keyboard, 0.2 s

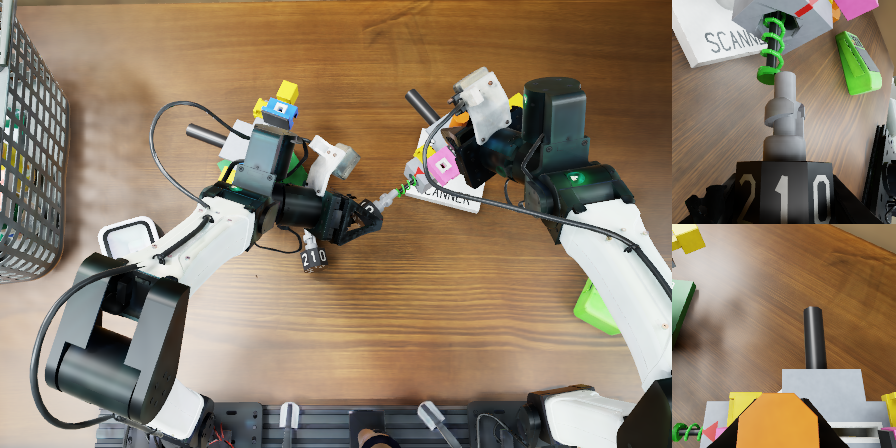R 157 715 364, -46 65 61, 80 0 60, 20. L 35 801 265, 86 50 3, 44 -72 -53, 40. Camera 906, -1 95 30, 100 1 0

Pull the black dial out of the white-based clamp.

R> d1 r4 w1 x20 L> x16
